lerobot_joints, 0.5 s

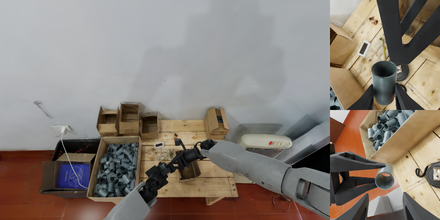R joints -35 -32 80 69 -60 -27 42, 441 16 239, -19 82 -55, 66 -30 -68, 42. L joints -8 28 -41 -94 -6 30 -3, 422 72 213, 65 -26 -71, -67 -63 -39, 26. Torso joints -30. Base. Camera 159 60 1084, 60 -1 -80, 0 -100 1
{"right_j1.pos": -35.2, "right_j2.pos": -32.5, "right_j3.pos": 79.6, "right_j4.pos": 69.1, "right_j5.pos": -60.2, "right_j6.pos": -26.9, "right_j7.pos": 41.9, "right_grip.pos": 47, "left_j1.pos": -7.9, "left_j2.pos": 28.1, "left_j3.pos": -41.1, "left_j4.pos": -93.9, "left_j5.pos": -6.5, "left_j6.pos": 29.5, "left_j7.pos": -2.8, "left_grip.pos": 29, "t1.pos": -30.0, "forward.pos": 0.0, "left.pos": 0.0, "turn_left.pos": 0.0}

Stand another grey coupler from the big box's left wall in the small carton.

{"right_j1.pos": -35.2, "right_j2.pos": -32.5, "right_j3.pos": 79.6, "right_j4.pos": 69.1, "right_j5.pos": -60.2, "right_j6.pos": -26.8, "right_j7.pos": 42.0, "right_grip.pos": 48, "left_j1.pos": -7.9, "left_j2.pos": 28.3, "left_j3.pos": -41.1, "left_j4.pos": -93.9, "left_j5.pos": -6.5, "left_j6.pos": 29.7, "left_j7.pos": -2.8, "left_grip.pos": 21, "t1.pos": -30.0, "forward.pos": 0.0, "left.pos": 0.0, "turn_left.pos": 0.0}
